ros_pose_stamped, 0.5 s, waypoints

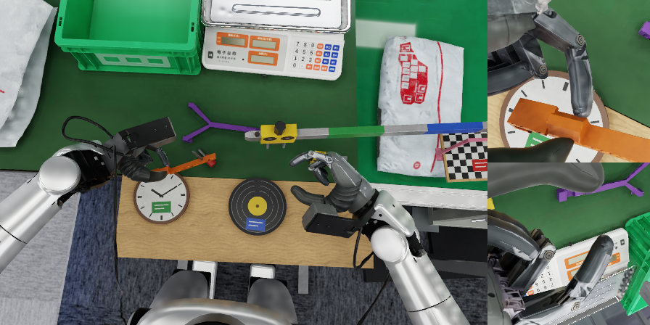R 338 -104 208, -2 88 -47, 97 14 22, 34, tips 69 134 110, 68 147 132, 26 100 80, 22 99 84, 8 124 87. L 347 153 97, -33 -70 -63, -81 -13 57, 14, tips 37 -137 103, 22 -133 144, -11 -109 87, -17 -112 85, -26 -133 88. Camera 209 -22 908, 20 2 -98, 9 -100 0
right_pose: {position: {x: 0.3380, y: -0.1044, z: 0.2082}, orientation: {x: -0.517, y: -0.682, z: -0.405, w: 0.321}}
right_gripper: {position: 0.0337}
right_thumb: {thumb_x: 0.0687, thumb_y: 0.1337, thumb_z: 0.1097}
right_index: {index_x: 0.0678, index_y: 0.1470, index_z: 0.1321}
right_middle: {middle_x: 0.0260, middle_y: 0.1002, middle_z: 0.0803}
right_ring: {ring_x: 0.0224, ring_y: 0.0986, ring_z: 0.0836}
right_little: {little_x: 0.0082, little_y: 0.1239, little_z: 0.0872}
left_pose: {position: {x: 0.3474, y: 0.1527, z: 0.0967}, orientation: {x: 0.748, y: -0.504, z: 0.063, w: 0.426}}
left_gripper: {position: 0.0141}
left_thumb: {thumb_x: 0.0374, thumb_y: -0.1373, thumb_z: 0.1034}
left_index: {index_x: 0.0219, index_y: -0.1332, index_z: 0.1439}
left_middle: {middle_x: -0.0111, middle_y: -0.1091, middle_z: 0.0869}
left_ring: {ring_x: -0.0171, ring_y: -0.1116, ring_z: 0.0852}
left_little: {little_x: -0.0263, little_y: -0.1330, little_z: 0.0885}

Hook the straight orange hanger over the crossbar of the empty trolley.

right_pose: {position: {x: 0.3256, y: -0.0917, z: 0.1986}, orientation: {x: -0.526, y: -0.747, z: -0.349, w: 0.209}}
right_gripper: {position: 0.0379}
right_thumb: {thumb_x: 0.0684, thumb_y: 0.1342, thumb_z: 0.1093}
right_index: {index_x: 0.0677, index_y: 0.1467, index_z: 0.1320}
left_pose: {position: {x: 0.3369, y: 0.1017, z: 0.1146}, orientation: {x: 0.717, y: -0.452, z: 0.038, w: 0.530}}
left_gripper: {position: 0.0000}
left_thumb: {thumb_x: 0.0374, thumb_y: -0.1373, thumb_z: 0.1035}
